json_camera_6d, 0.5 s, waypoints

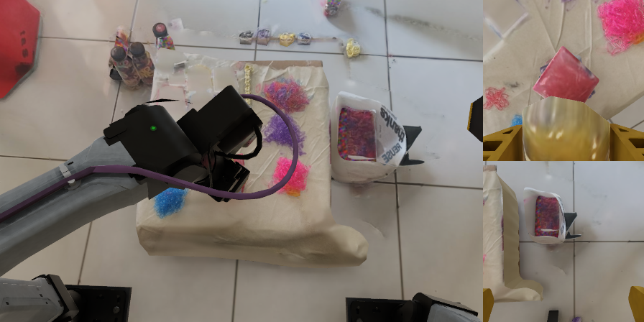R 360 -55 460, 4 -16 99, 100 6 -3, 93. L -37 11 601, 18 9 98, 78 60 -20, 52. Camera 716, -1 -31 -95
{"right": {"position": [0.360, -0.055, 0.460], "rotation": [0.051, -0.986, -0.160, 0.998, 0.057, -0.028], "gripper": 0.093}, "left": {"position": [-0.037, 0.011, 0.601], "rotation": [0.601, -0.799, -0.040, 0.779, 0.596, -0.196], "gripper": 0.052}}

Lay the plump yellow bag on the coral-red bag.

{"right": {"position": [0.360, -0.055, 0.460], "rotation": [0.051, -0.986, -0.161, 0.998, 0.056, -0.028], "gripper": 0.093}, "left": {"position": [-0.023, 0.007, 0.636], "rotation": [0.597, -0.802, -0.039, 0.782, 0.592, -0.196], "gripper": 0.048}}
